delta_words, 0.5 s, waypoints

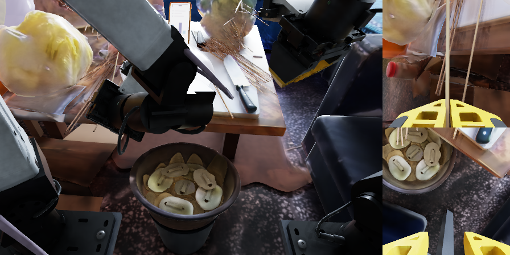R 158 192 324, -17 97 20, 85 4 52, 26. L -158 296 353, -64 49 59, 68 72 14, 1. Camera 798, 2 69 73, 100 -3 0

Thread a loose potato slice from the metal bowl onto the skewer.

R left 110 down 120 near 60 tipnear 12 ccw 23 tipright 3 close 1 L left 25 up 60 away 5 tipnear 3 cw 5 tipright 36 close 1
